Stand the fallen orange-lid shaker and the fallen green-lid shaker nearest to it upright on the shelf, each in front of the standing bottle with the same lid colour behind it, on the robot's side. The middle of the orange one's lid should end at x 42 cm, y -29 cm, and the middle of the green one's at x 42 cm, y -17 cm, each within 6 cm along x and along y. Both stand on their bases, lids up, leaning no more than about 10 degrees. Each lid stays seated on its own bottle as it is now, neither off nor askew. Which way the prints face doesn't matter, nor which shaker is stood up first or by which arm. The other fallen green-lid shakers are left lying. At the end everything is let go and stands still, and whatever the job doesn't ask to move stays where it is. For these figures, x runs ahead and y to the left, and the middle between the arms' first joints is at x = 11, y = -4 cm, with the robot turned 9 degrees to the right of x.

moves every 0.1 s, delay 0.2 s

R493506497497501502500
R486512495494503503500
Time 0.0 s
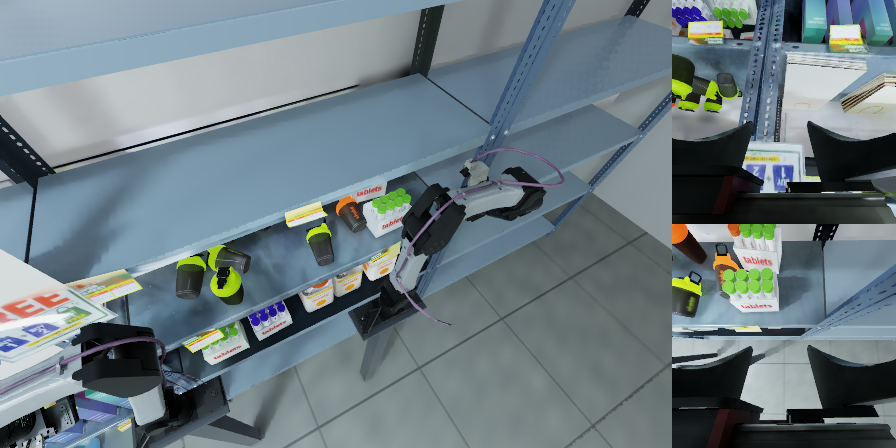C553 R581681402464558574590501543087 L352677284481590540409499459087

R470523489489505504500
R456527485486507505500
R442531482483509505500
R437535482481511506500
R434534483479512506500
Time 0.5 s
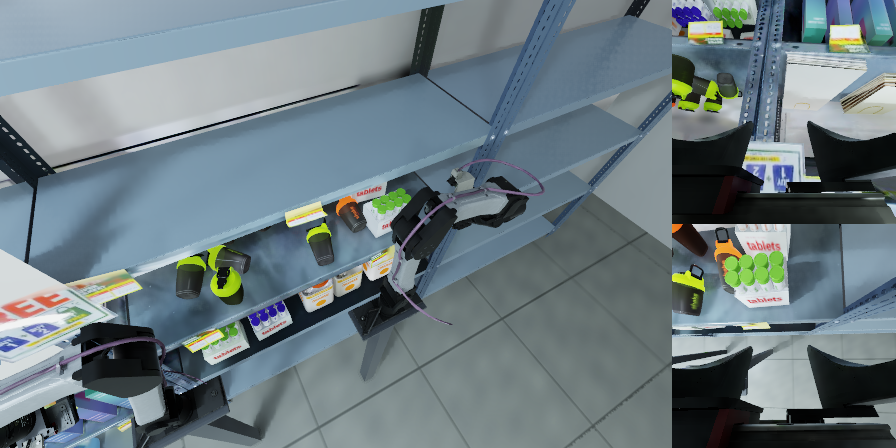C553 R571691400464563568591508540087 L352677284481590540409499459087

R435532485478513506500
R437527488479512503500
R440524489480512502500
R443521490482513501500
R445519490484514500500
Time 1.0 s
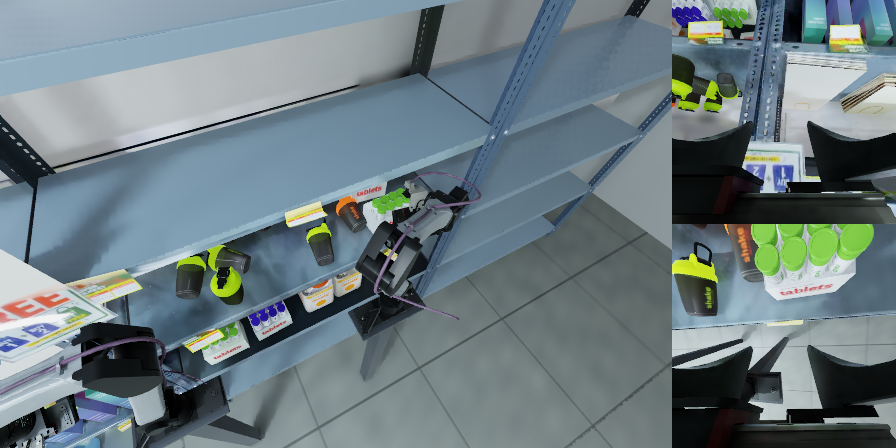C553 R543706395465577554592516536087 L352677284481590540409499459087

R446517492486515500500
R448515493489517499500
R449513495491518498500
R449510496493519498500
R449508497496519497500
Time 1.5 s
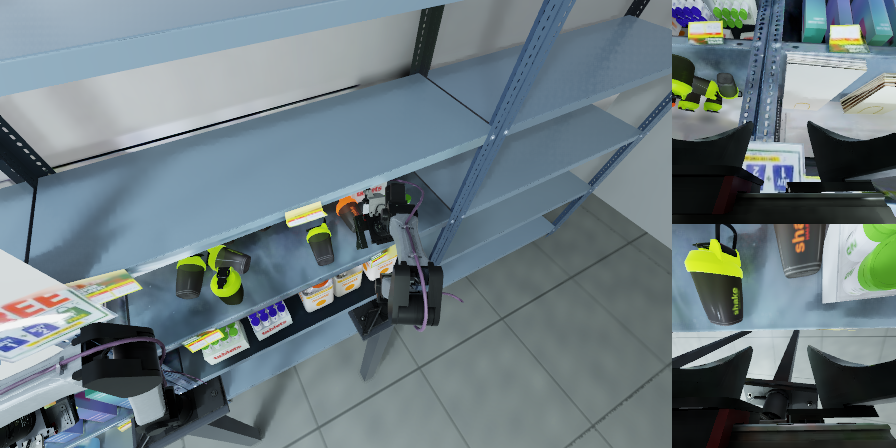C553 R517714392467585541592519535087 L352677284481590540409499459087

R448509498497519497500
R456507495498510497500
R462502495500501498500
R476494502
R485488508504501502500
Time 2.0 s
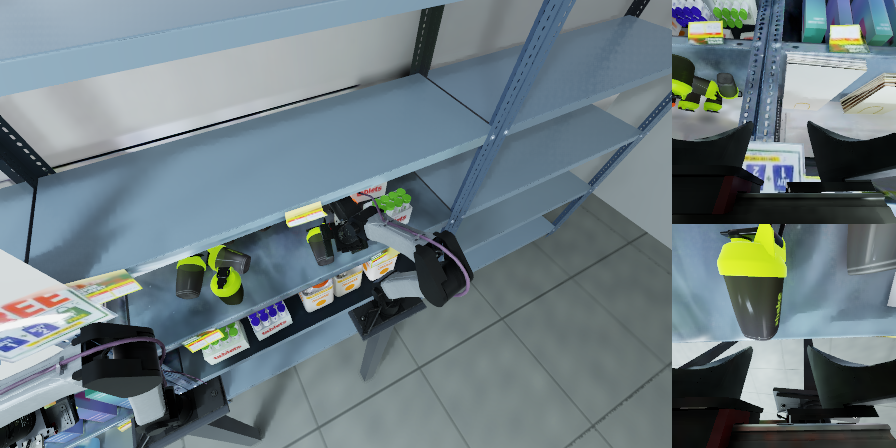C553 R494720386473590534593517531087 L352677284481590540409499459087

R491485512505503503500
R491484512506503503500
R492485512506503503500
R492485512505503503500
R494487510504502503500
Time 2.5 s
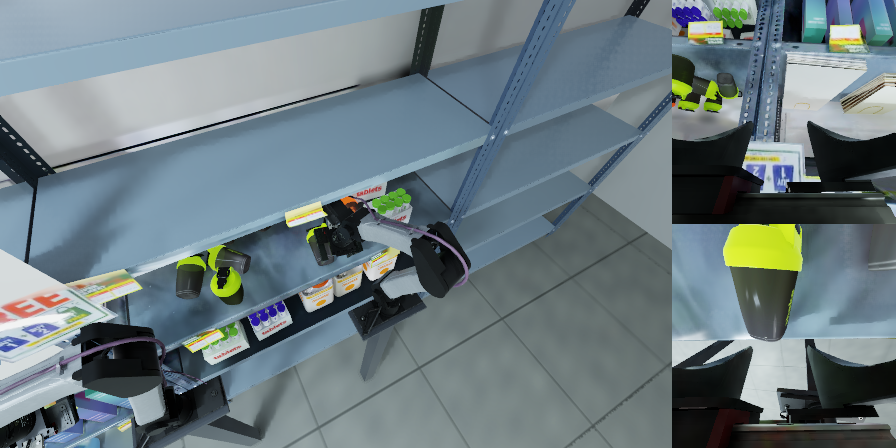C553 R491722385474591532593515533087 L352677284481590540409499459087

R496492506503501502500
R499497502
R499498501
R499498500
R499498500
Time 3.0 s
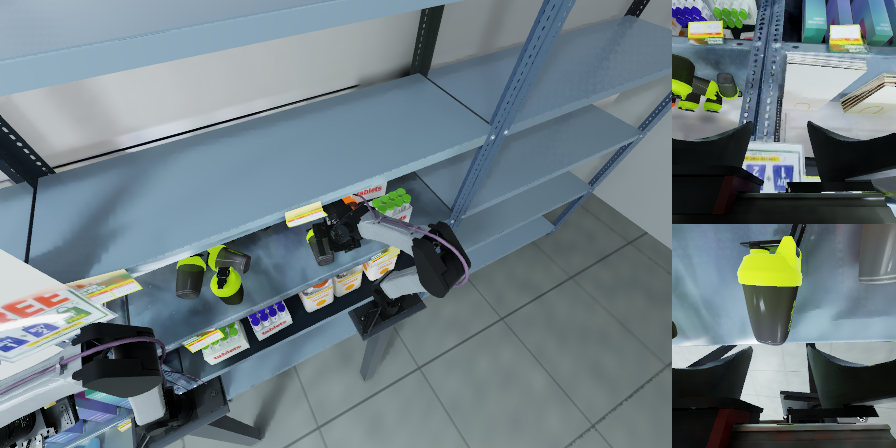C553 R489719388473589536594516531087 L352677284481590540409499459087

hold
hold
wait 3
R496503502500501500500
R493506505
R490514509498503498500
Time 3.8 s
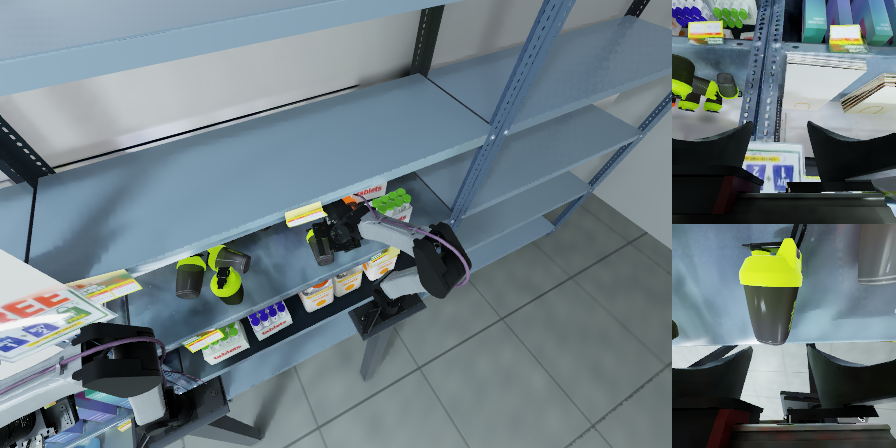C553 R489718388472589537593517532087 L352677284481590540409499459087

R488523511496504496500
R489526512496504495500
R492524511496504494500
R495520509497503494500
R496516507498503495500
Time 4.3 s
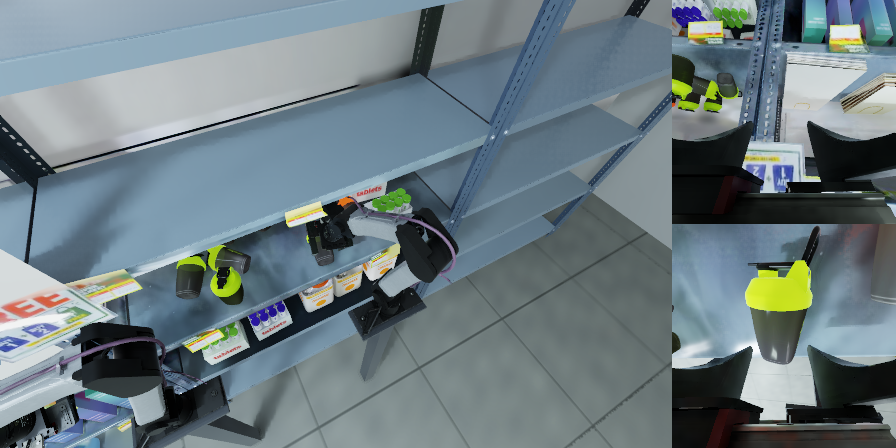C553 R483722392473589537594516530087 L352677284481590540409499459087

R496515506498502495500
R496514505498502496500
R499512503498501496500
R502509500498501497500
R502507499498501498500
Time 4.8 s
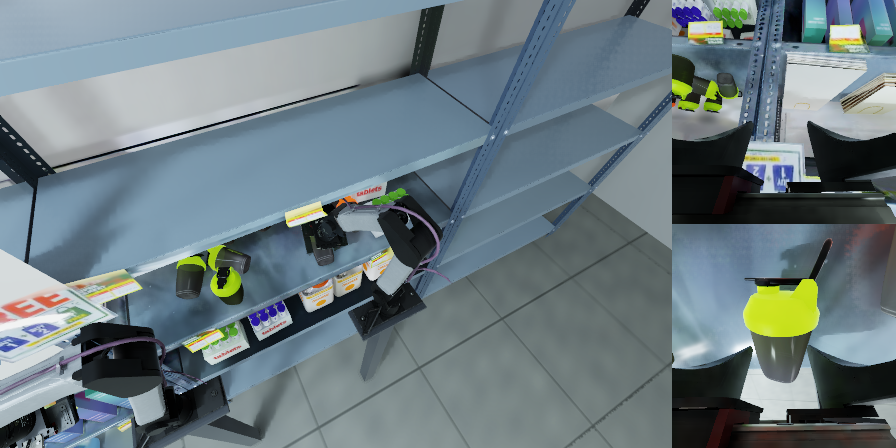C553 R480728396478590536595513528087 L352677284481590540409499459087

R502506499
R502506499
R502506499
R502505499
R502503499
R502502500
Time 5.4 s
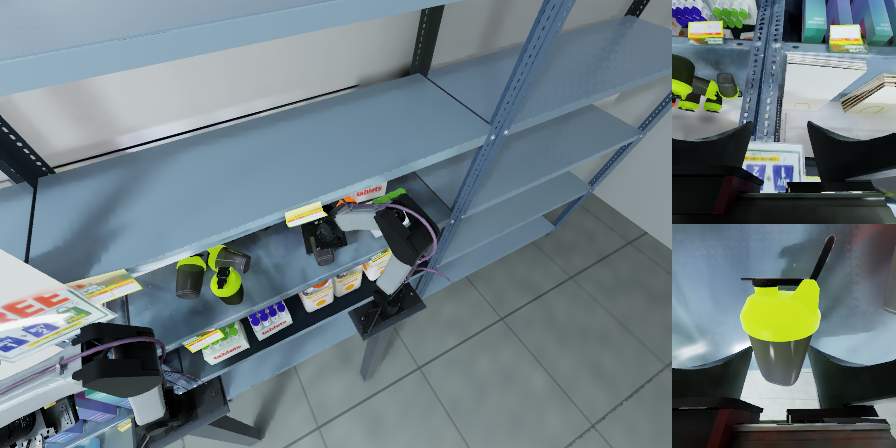C553 R480729396479591535596512527087 L352677284481590540409499459087

hold
R501501500
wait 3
R501500500500500499460
R501500500500500499460
R500500500500500500460
R500500500500500500460
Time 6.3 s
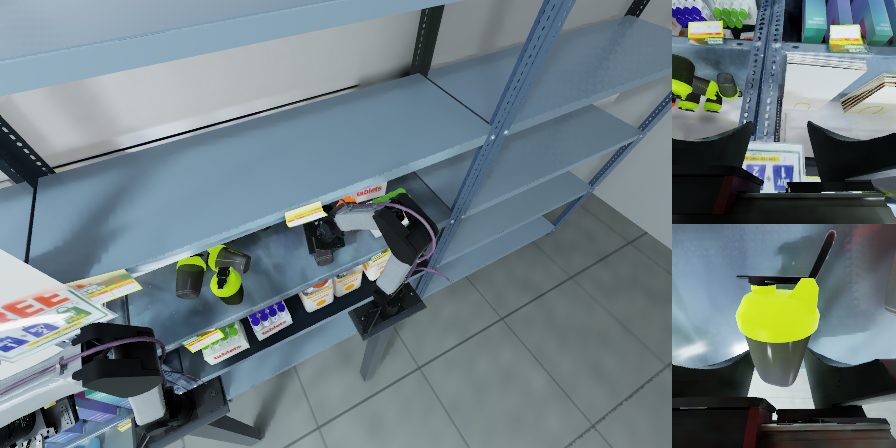C553 R480730396480591535596511527070 L352677284481590540409499459087

R500500500500500500460
R502499499501494499490
R503497499502487498490
R507490499506476498490
R509483499509466498490
R514479501512460498490
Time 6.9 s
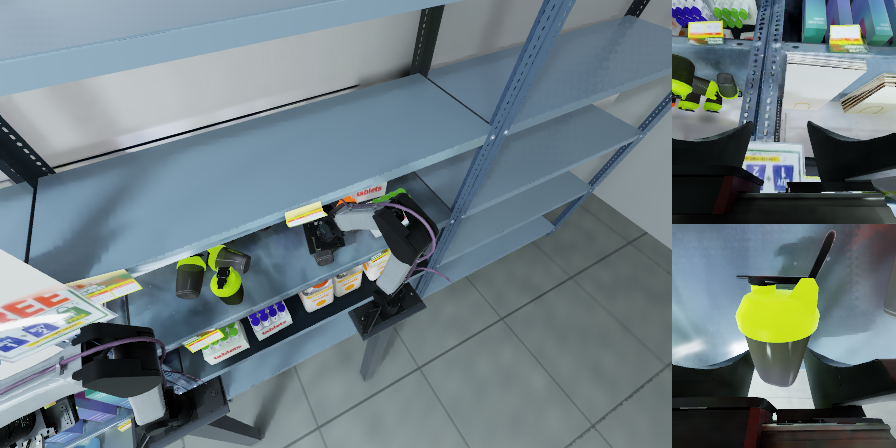C553 R481730396479591535595510529070 L352677284481590540409499459087

R516481501513457498490
R520488498512455495490
R523495495511454493490
R523500493510452492490
R522502493510450493490
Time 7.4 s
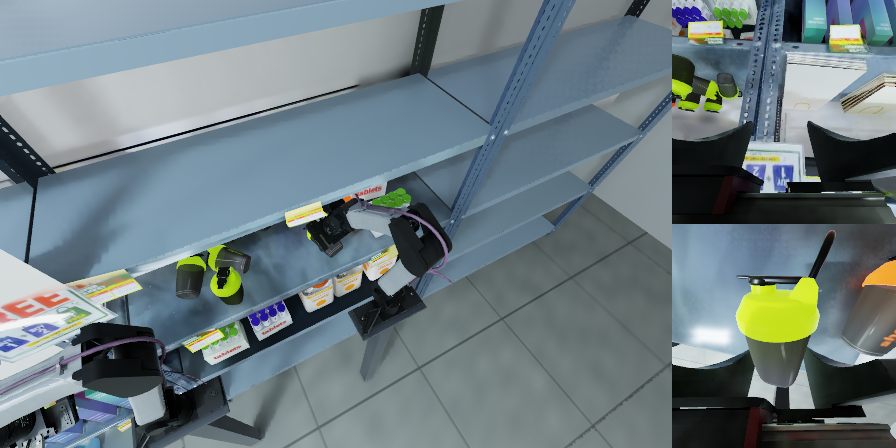C553 R488723398468588536573498568070 L352677284481590540409499459087

R519502495512449494490
R515501497513449495490
R512506493512449494490
R510511489509449494490
R508521490505465496490
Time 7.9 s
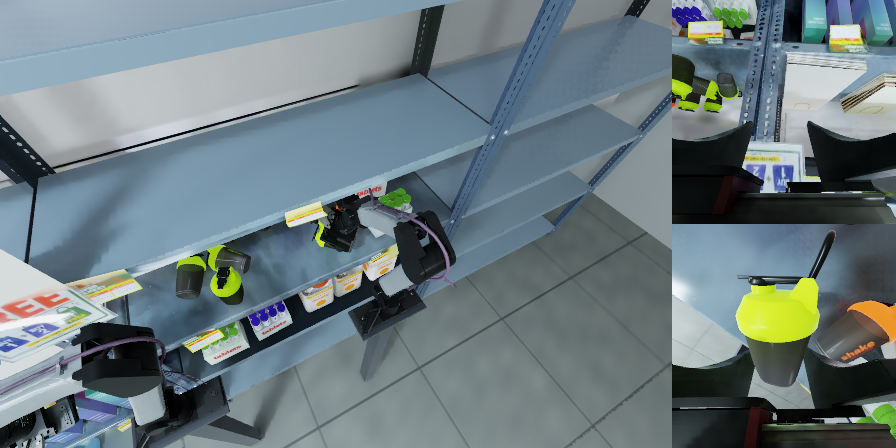C553 R500723398462588527527483595070 L352677284481590540409499459087

R506529493501481499490
R503526491498491501490
R502517488496495501490
R499508489497496503490
R498506490498497503490
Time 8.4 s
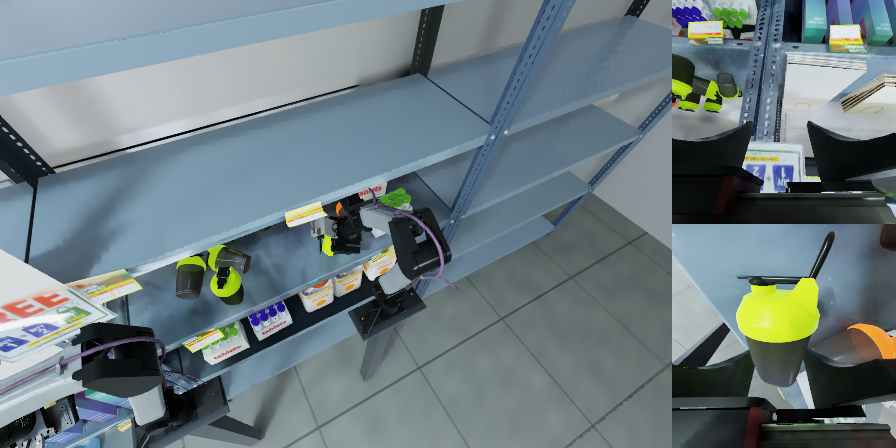C553 R505729398462590520496476597070 L352677284481590540409499459087

R498507490498497503490
R498507490497497503490
R498504492498497503490
R498501496
R499501497
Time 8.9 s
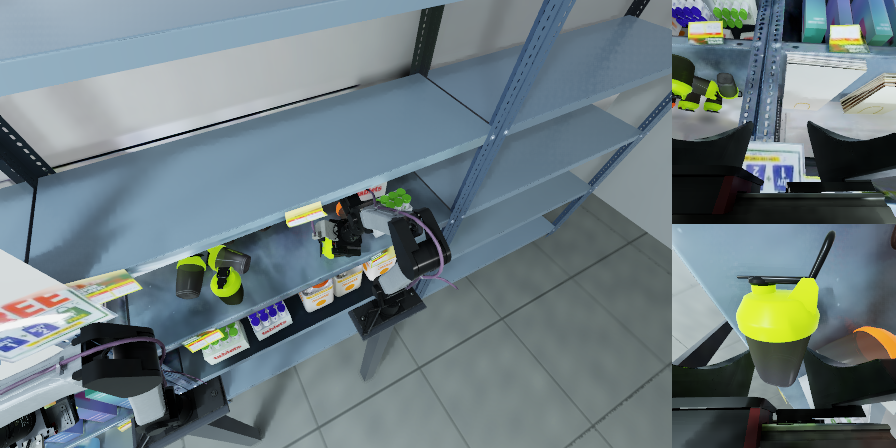C553 R505731397460590518494478597070 L352677284481590540409499459087

R499501497
R499501497
R500501498
R500501498
hold
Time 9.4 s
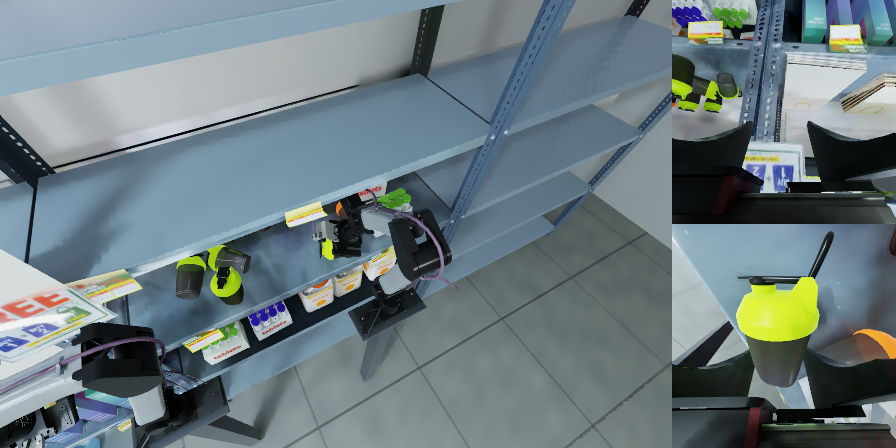C553 R505731396458589518493477597070 L352677284481590540409499459087

hold
hold
hold
R501500499499501499518
R501501499499501498518
R503500500500503496516
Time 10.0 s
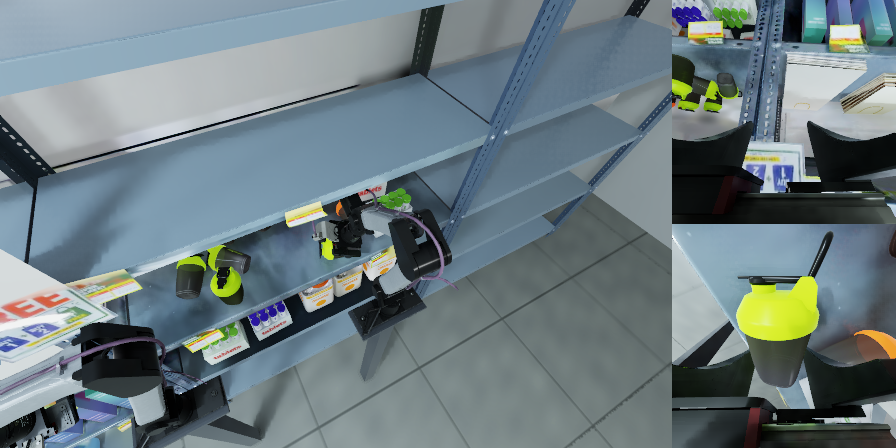C553 R505731396458589517493478597070 L352677284481590540409499459087

R505500501501505493500
R506499502503507486500
R506496502505508481500
R508496507508511476500
R508494513510515474500
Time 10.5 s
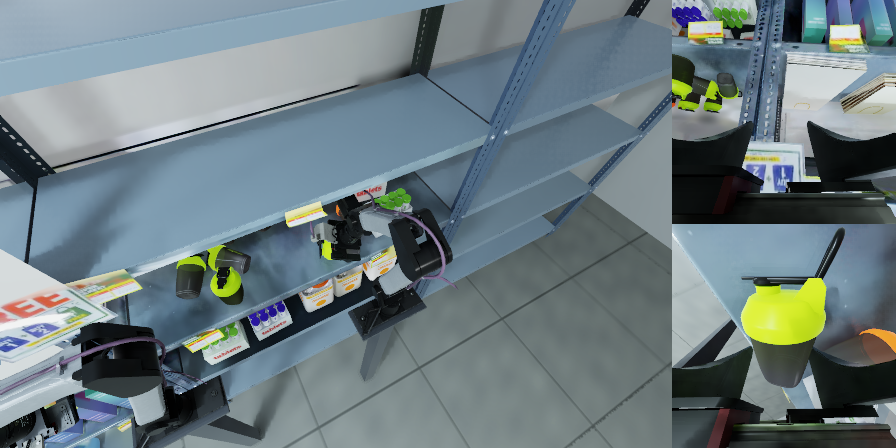C553 R505731394462591517494479598087 L352677284481590540409499459087

R504493516510512477500
R499492515509509481500
R498491515508505488500
R498490515507504493500
R498490515507503497500
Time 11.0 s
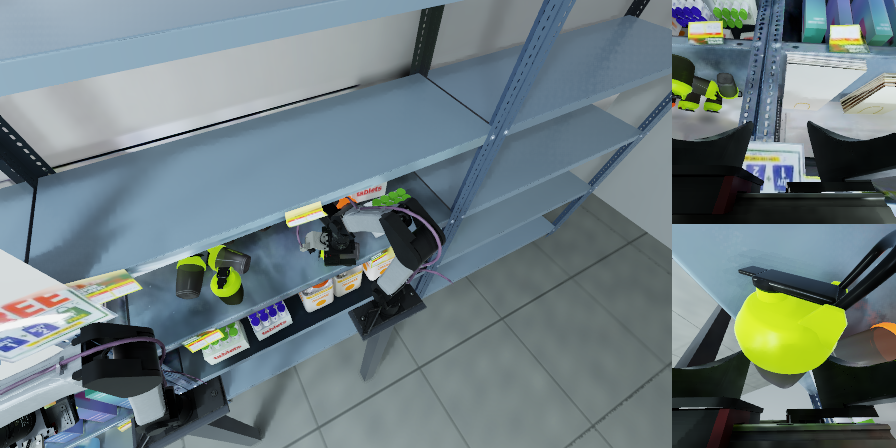C553 R507733392491597521495479598087 L352677284481590540409499459087

R496490514506501498500
R495490513506501498500
R495491514506500498500
R496493511504500499500
R499496506
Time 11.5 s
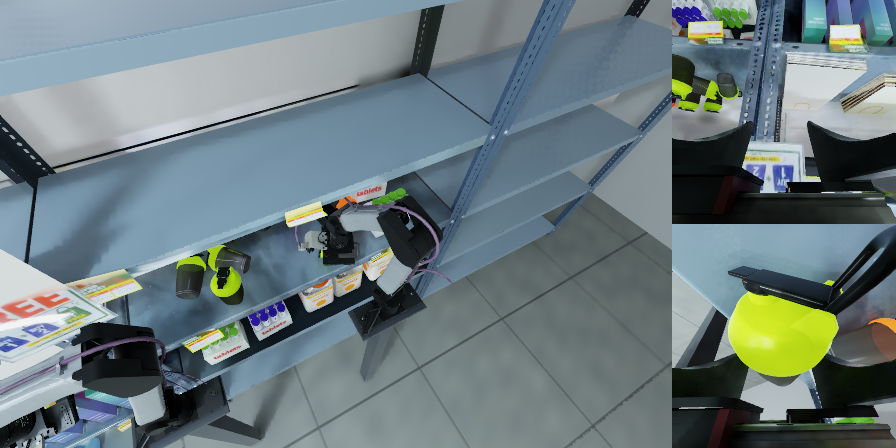C553 R507732393495597524497476597087 L352677284481590540409499459087

R499498503
R499499502
hold
hold
hold
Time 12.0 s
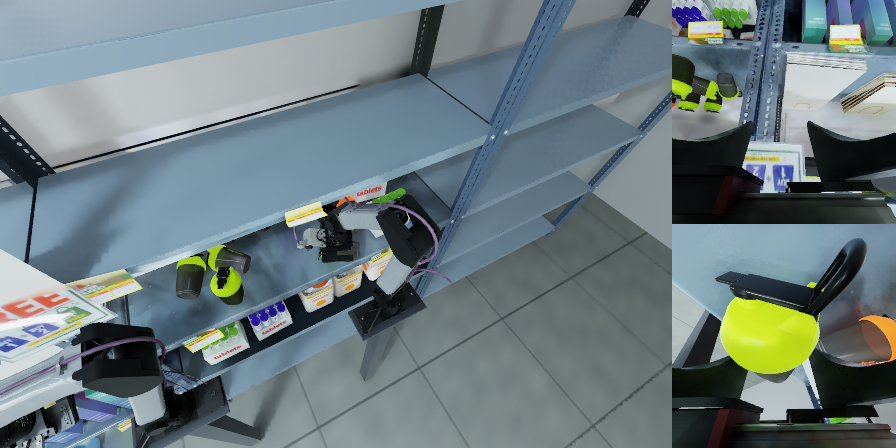C553 R507731395496596526497473596087 L352677284481590540409499459087

hold
R499500500500500500460
R499500500500500500460
R499500500500500500460
R499500500500500500460
R500500500500500500460
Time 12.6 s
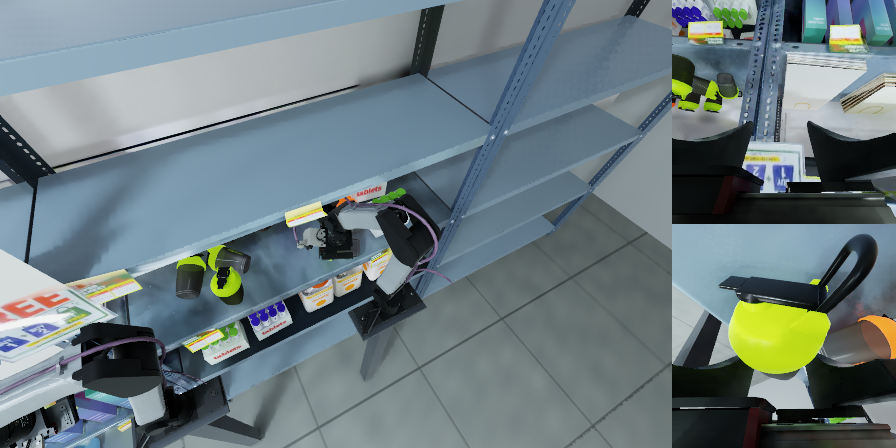C553 R507731395496596526497473596071 L352677284481590540409499459087

R496496500503504504490
R492493500506508507490
R484485501512515515490
R480478501517520521490
R475477500520525526490
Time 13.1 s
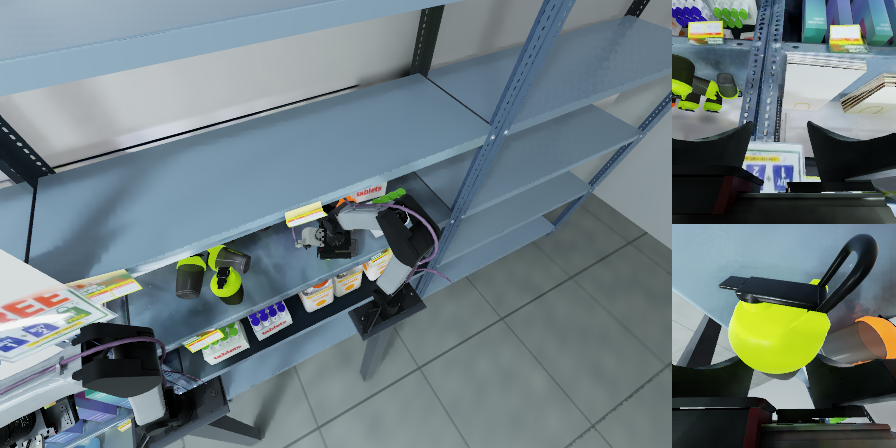C553 R505731396495596528499472596071 L352677284481590540409499459087

R474482498519527527490
R473488498518528529490
R474491499517529529490
R475495499515528529490
R477497499513527529490
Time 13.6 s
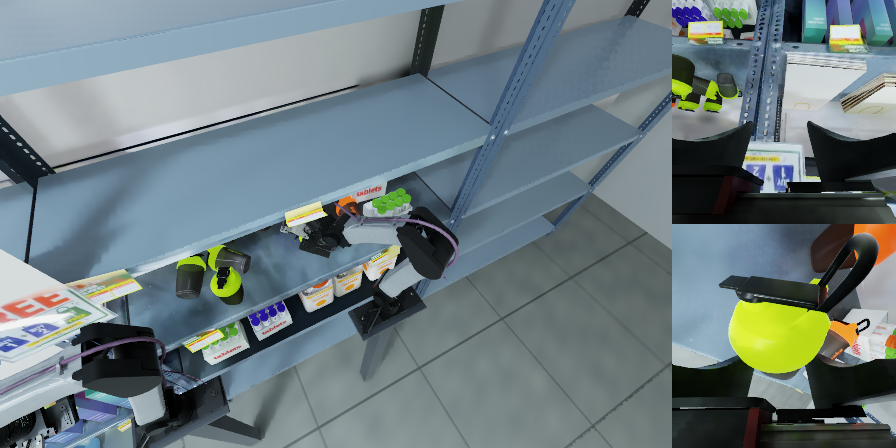C553 R483720400469574560537451579071 L352677284481590540409499459087

R481504499511525527490
R483508498510524525490
R485510497509523524490
R487511497508523524490
R490513497508523523490
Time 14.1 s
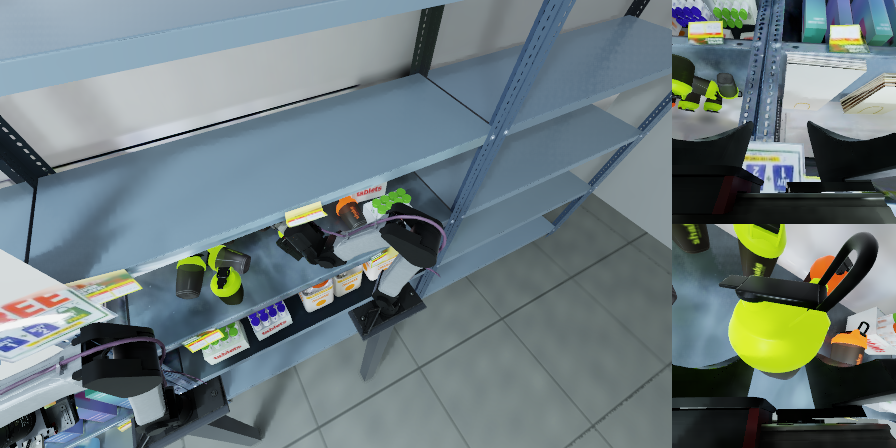C553 R462715401459543580573463557071 L352677284481590540409499459087

R492514498508522523490
R493514497507521522490
R493512498506519521490
R490510498505516519490
R488510498504513518490
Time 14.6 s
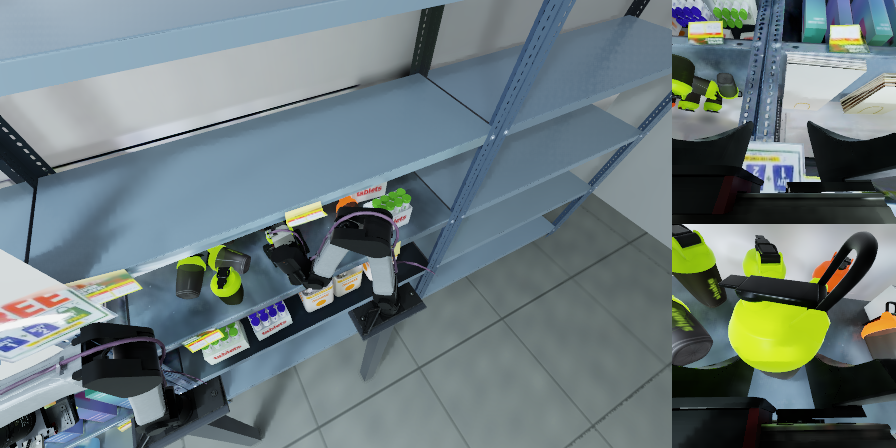C553 R448718399465520592592486538071 L352677284481590540409499459087

R494514499502507510490
R500518500500502502490
R504512501
R503504501
R503500501
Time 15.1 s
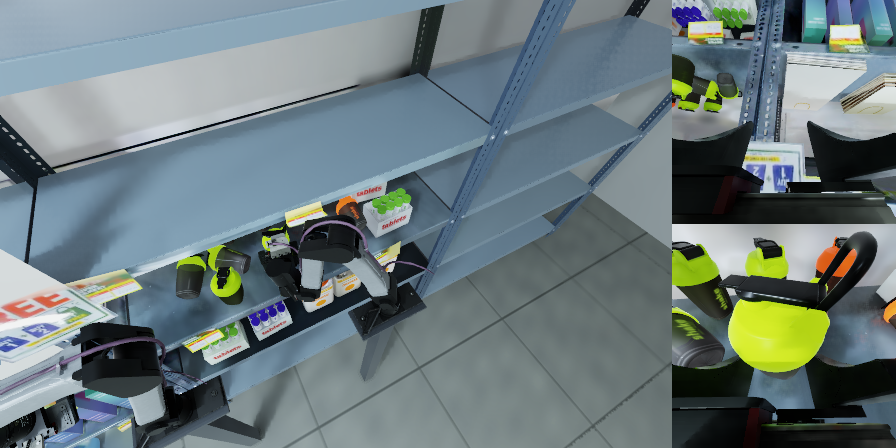C553 R443723398470511595595499530071 L352677284481590540409499459087

R502500501
R502500501
R502500501
R503500501
R503501501
R503501501
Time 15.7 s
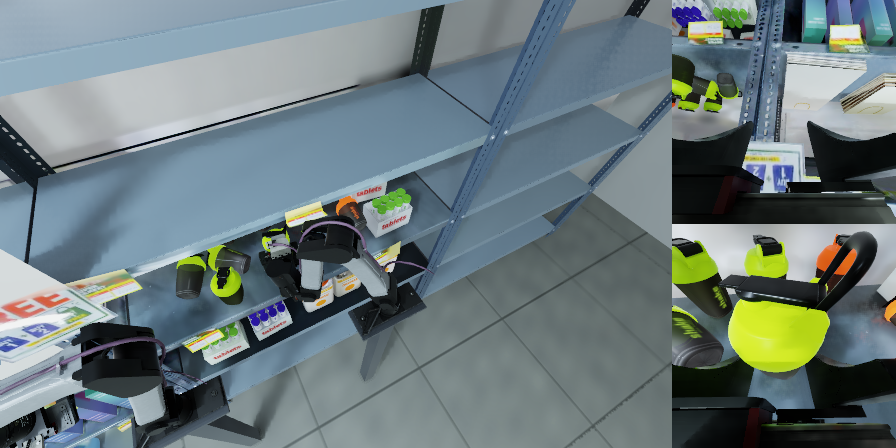C553 R443723398470511595595500530071 L352677284481590540409499459087

R503501501
R503501501
R503501501
R503501500
R503501499500501500518
R504500497500501500518
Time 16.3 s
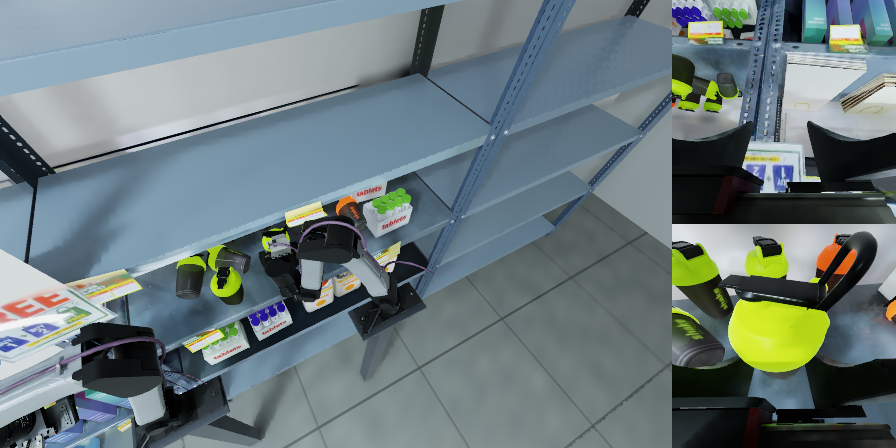C553 R443723398470511595595501530071 L352677284481590540409499459087

R509496489501504502515
R513492479501507504500
R526486466500505503500
R539479460499502502500
R547481478495495493500
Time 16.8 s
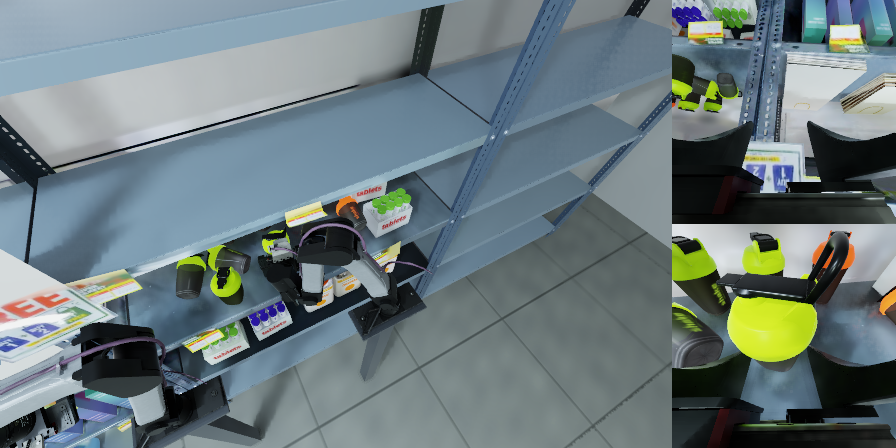C553 R446724394472512595596499528087 L352677284481590540409499459087

R547491498492488484500
R546497526489489478500
R544501543488491473500
R539496551488494474500
R535493552488495476500
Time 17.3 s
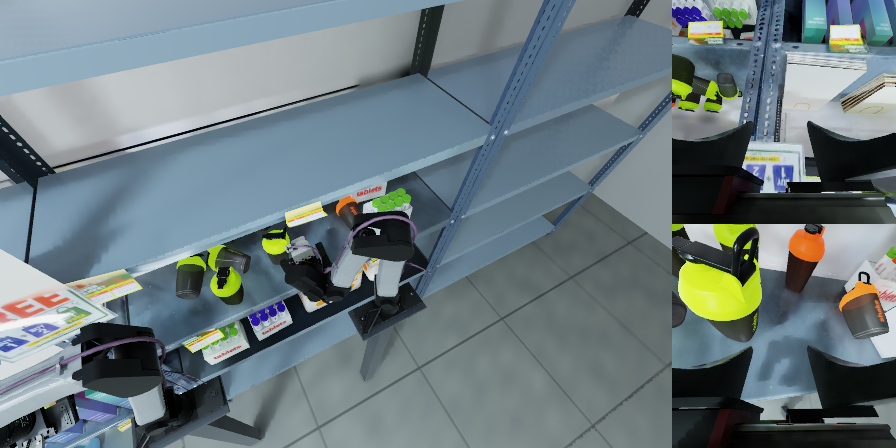C553 R469722392473526593592479533087 L352677284481590540409499459087

R532489555488496479500
R527482559489496482500
R525478560490496484500
R526477559491496485500
R522481548493499489500
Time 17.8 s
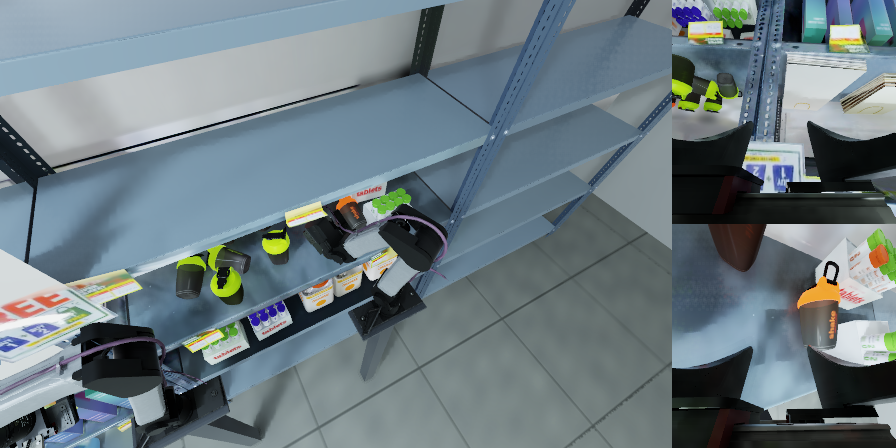C553 R493724416495550586584456531087 L352677284481590540409499459087

R519486537495503493500
R508489522498501497500
R500490514
R495492508
R495492507
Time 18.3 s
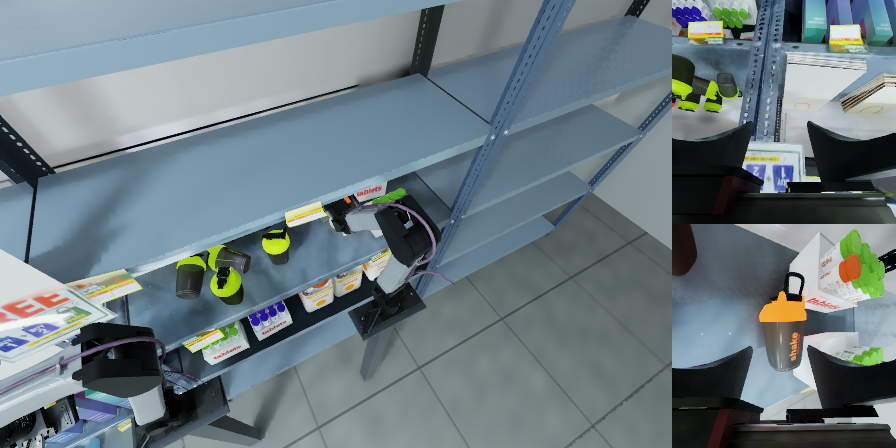C553 R504720430507558581581449530087 L352677284481590540409499459087

R495492507
R496492507
R496493506
R498497503
hold
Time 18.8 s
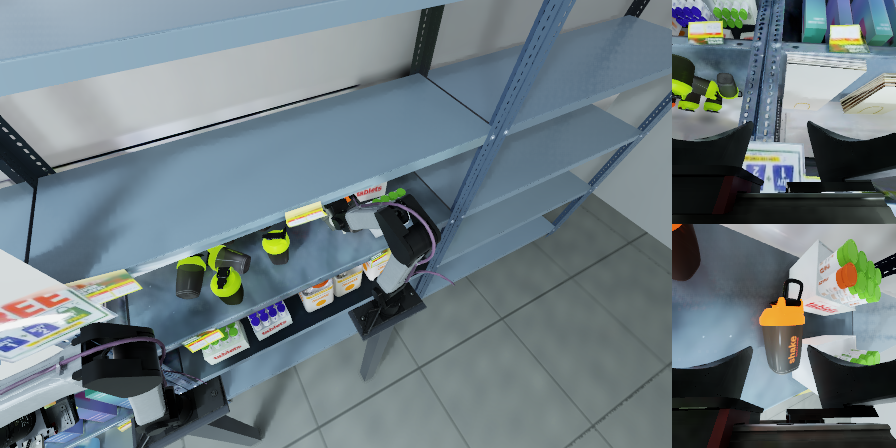C553 R503718431506558581580449531087 L352677284481590540409499459087

hold
hold
hold
R502503503501501501500
R503507505
R505513509502503502500
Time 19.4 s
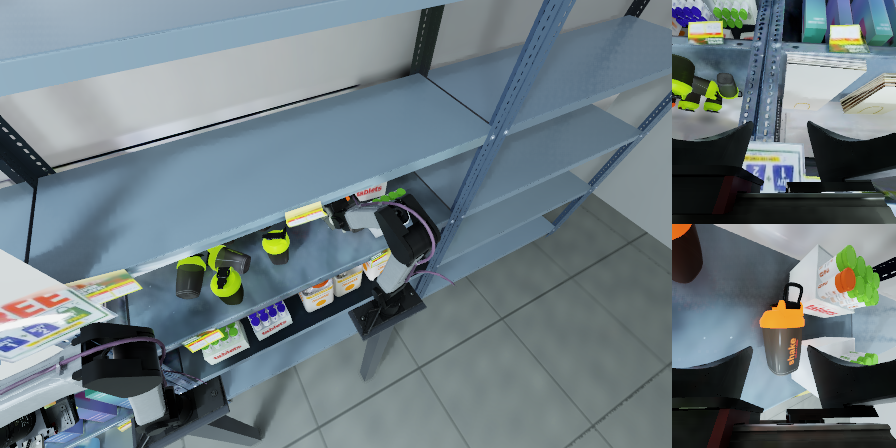C553 R503718432505558581580449531087 L352677284481590540409499459087

R508520510502504502500
R509524507
R511528502
R510528498497499498500
R509526497496498498500
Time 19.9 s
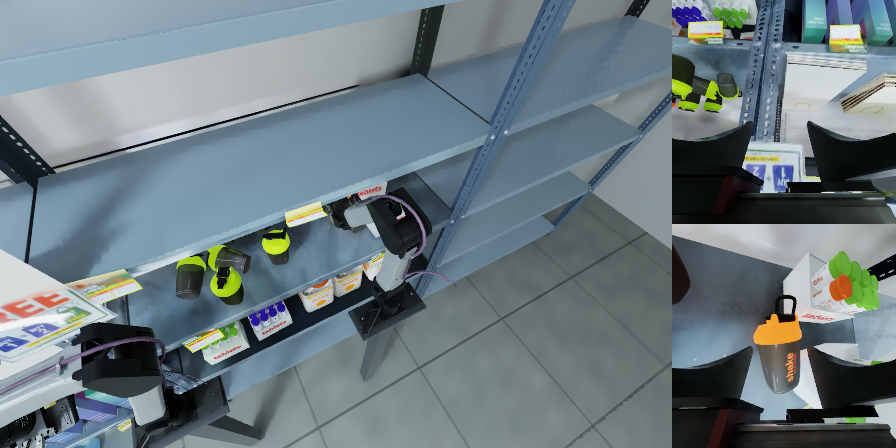C553 R504720439506553585584451525087 L352677284481590540409499459087

R509524496496499497500
R510522496497500498500
R509518494497501498500
R507515491497500498500
R506512490497500498500
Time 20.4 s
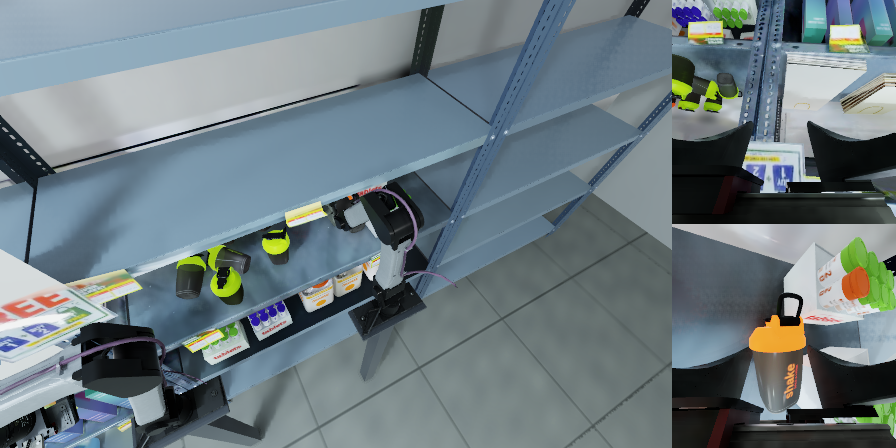C553 R506726442507553584583451525087 L352677284481590540409499459087

R505511490
R505511490
R505511490
R504509492
R502505496
R501503498
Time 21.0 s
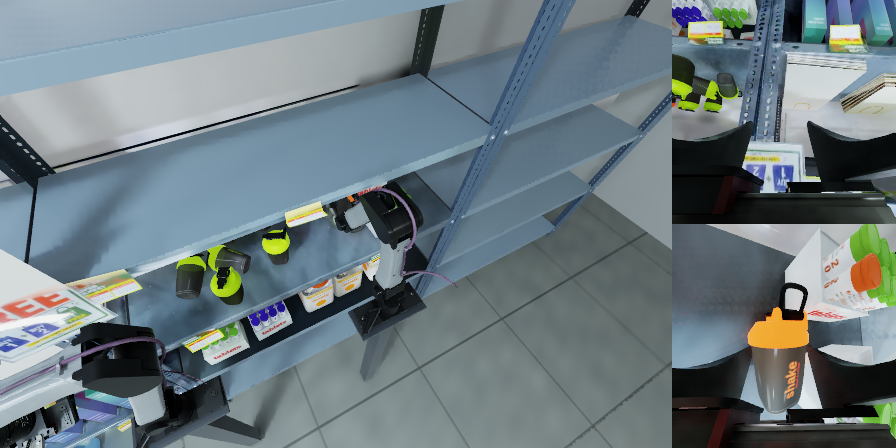C553 R507728441507555583583450526087 L352677284481590540409499459087

hold
hold
hold
hold
R500500500500500500460
R500500500500500500460
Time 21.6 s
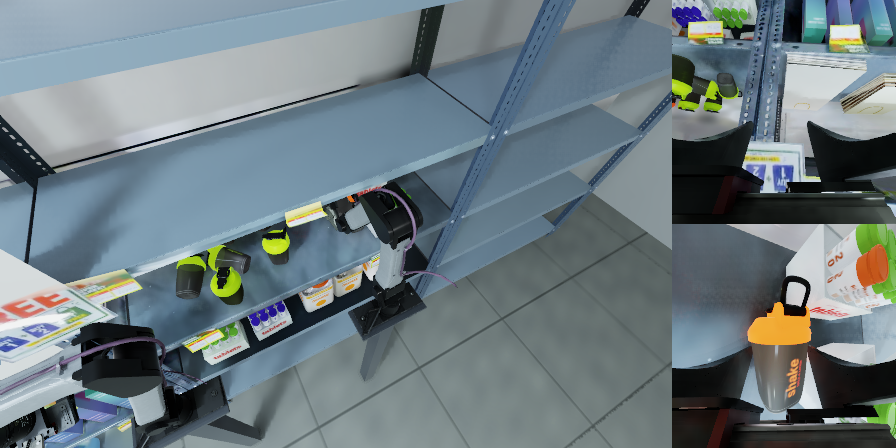C553 R507729440507555583583450526087 L352677284481590540409499459087

R500500500500500500460
R500500500500500500460
R500500500500500500460
R495498497499493500490
R490496494498487500490
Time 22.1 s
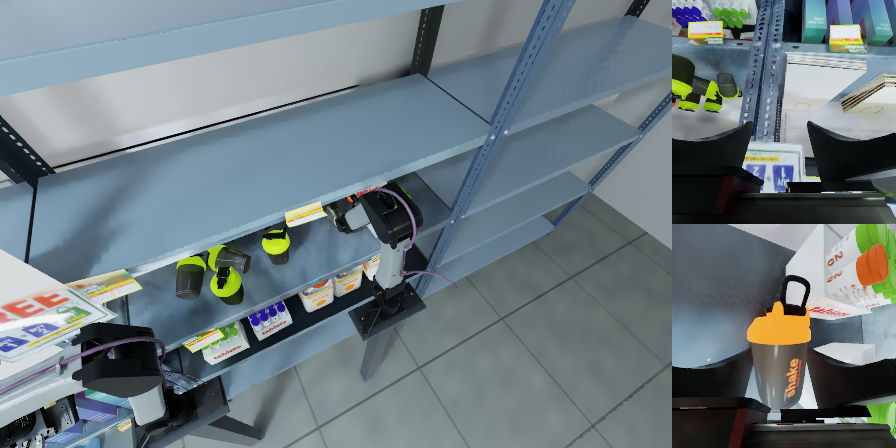C553 R508729440508555583583450526077 L352677284481590540409499459087

R482486486498475500490
R473476478499465501490
R472471473500460502490
R474468473502458503490
R480473471502459502490
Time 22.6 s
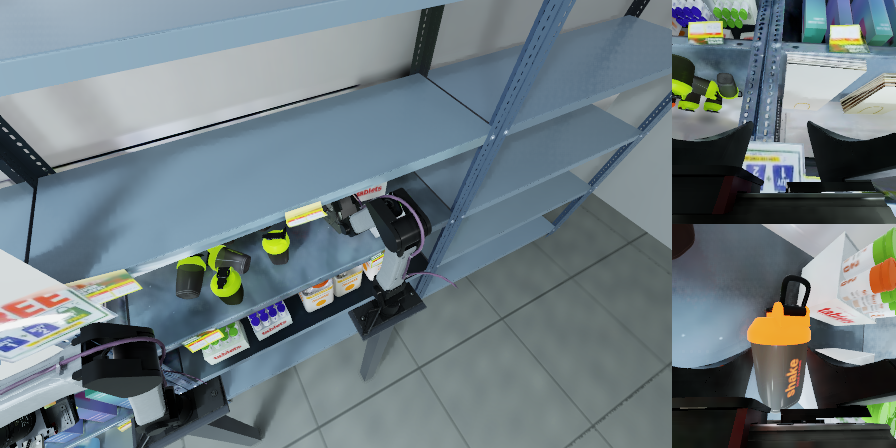C553 R505728433491559580574451545077 L352677284481590540409499459087

R482478469502459502490
R479484465502456503490
R476486462503453504490
R471486456506448506490
R468485452509444509490
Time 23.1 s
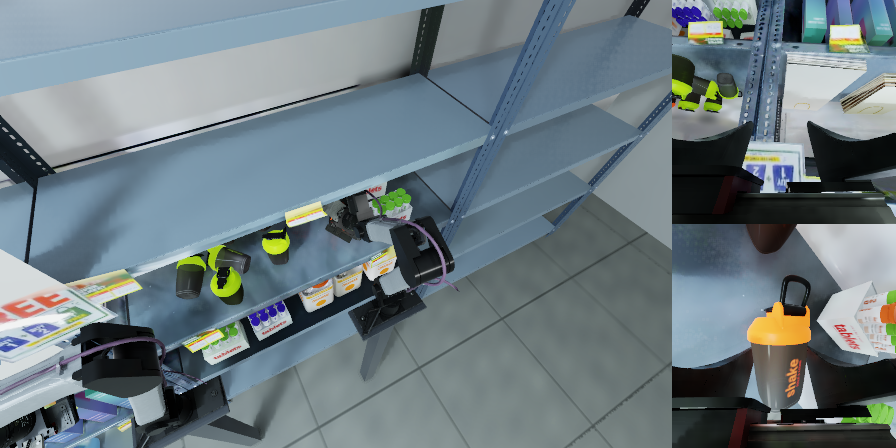C553 R502724418456564563546455577077 L352677284481590540409499459087

R468482456514445510490
R469479462518447512490
R475484468519455512490
R481491473518462511490
R490506483509479507490
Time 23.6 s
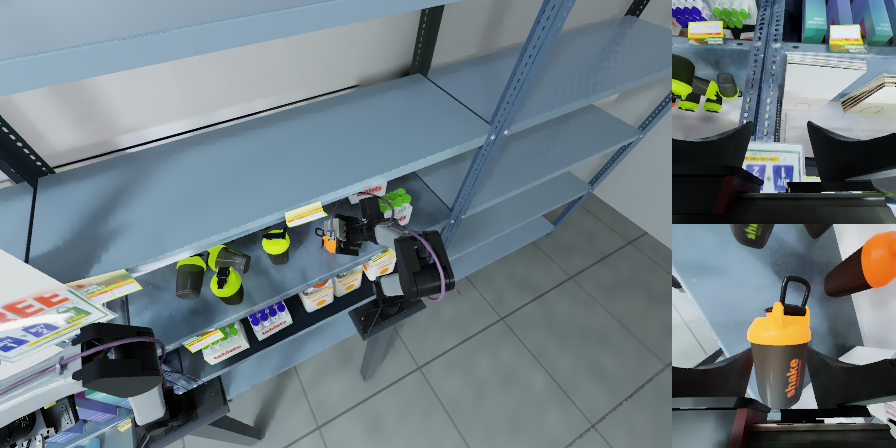C553 R497725400425560527498456590077 L352677284481590540409499459087

R498517491500494503490
R499511498498500502490
R499502499498501502490
hold
hold
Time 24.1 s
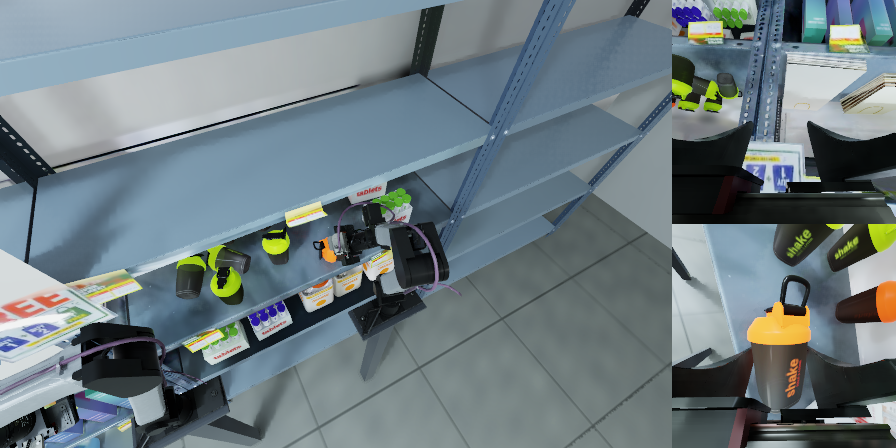C553 R496729394418556515482450585077 L352677284481590540409499459087

R500499499498501502514
R500498499499501502511
R505497499500500501510
R508495499502499501500
R509487499506499499500
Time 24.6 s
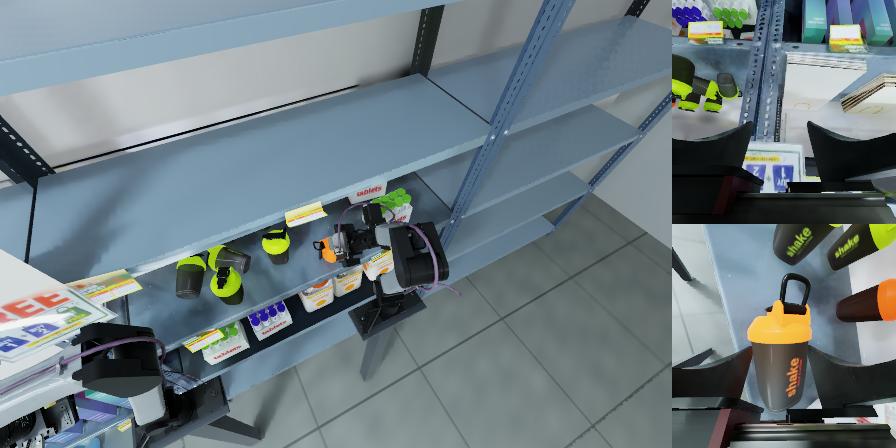C553 R496730394419556515483452586086 L352677284481590540409499459087

R509480500510499496500
R505479501511499489500
R503482504511500483500
R503486509509504477500
R506488513508510473500
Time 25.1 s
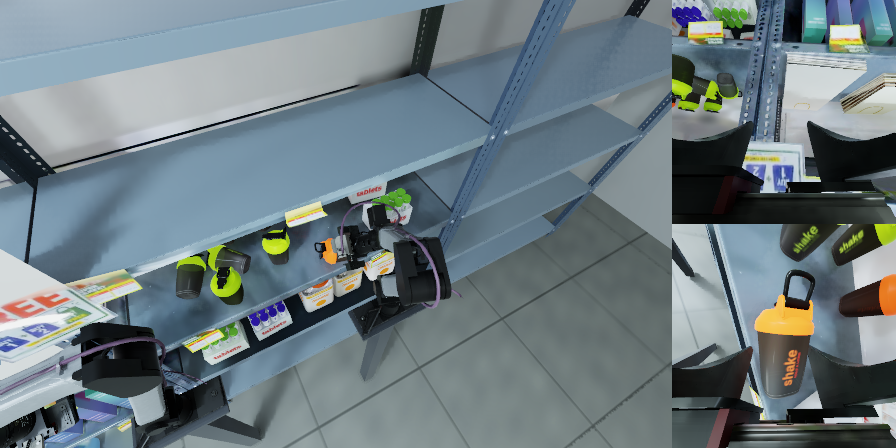C553 R500728390422561517480451585087 L352677284481590540409499459087

R515492517505521469500
R523495520503530466500
R536495526507540461500
R546493532512545456500
R537491529514538459500
